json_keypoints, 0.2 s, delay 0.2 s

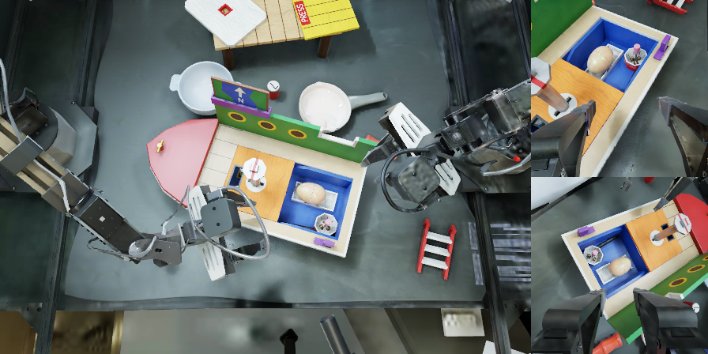R -106 -163 194, -8 53 -84, 68 65 34, 27. L -178 31 114, 26 -81 -53, -95 -31 0, 62. Camera -313 20 825, 30 -1 -95, 0 -100 1
{"right": {"points": [-96.0, -226.9, 295.6, -122.0, -178.5, 186.3, -89.8, -147.8, 202.6]}, "left": {"points": [-209.5, 127.3, 178.3, -217.3, 18.0, 114.6, -139.2, 43.3, 114.3]}}

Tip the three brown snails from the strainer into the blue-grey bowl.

{"right": {"points": [-134.7, -168.6, 285.0, -157.3, -150.3, 166.1, -119.6, -121.5, 173.0]}, "left": {"points": [-209.4, 127.4, 178.1, -217.5, 18.0, 114.4, -138.7, 43.5, 114.3]}}
